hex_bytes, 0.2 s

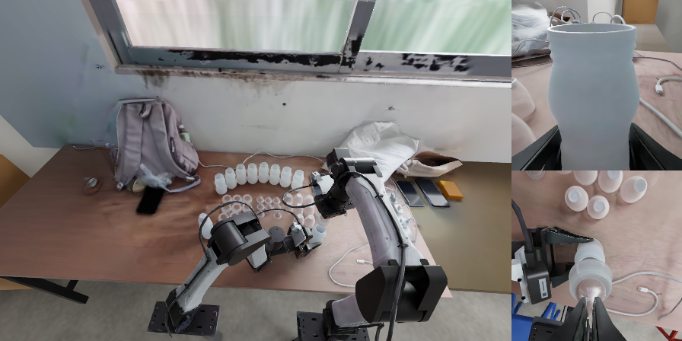R 226 590 351, -1 99 12, 96 -3 28, 7. L 220 750 345, 96 8 26, 27 0 -96, 50. Camera 799, 0 74 68, 100 0 0

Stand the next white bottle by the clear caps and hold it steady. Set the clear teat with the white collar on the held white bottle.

7F57FE8538287A57FBFAF7A780A837800800800EA4
